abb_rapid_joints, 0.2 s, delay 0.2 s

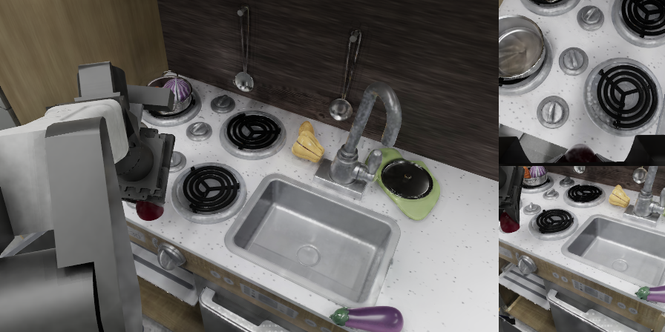R joints 41 87 53 -27 11 18, 258 197 137, 48 17 -86, 34 -94 1, 33. Camera -24 -131 672, 59 31 -75, 47 -88 0
MoveAbsJ [40.5,87.2,53.3,-27.3,10.6,17.7], vmax, fine, tool0;
g_MoveTo 33.1;

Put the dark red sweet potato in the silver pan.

MoveAbsJ [40.7,85.6,54.1,-28.4,10.9,17.7], vmax, fine, tool0;
g_MoveTo 0.0;
